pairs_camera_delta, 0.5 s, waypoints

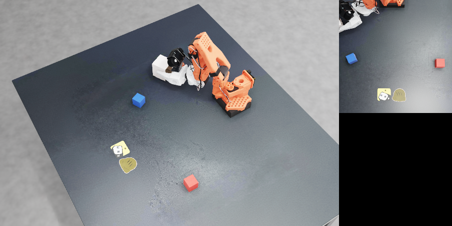R -24 -143 1352, -86 -22 46, -47 71 -53, 71. Camera 1049, 0 -59 -81

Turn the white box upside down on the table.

position x=+8 y=+3 z=-9 rotation rx=-9.9 ry=+14.9 rz=-12.0 grip=+7
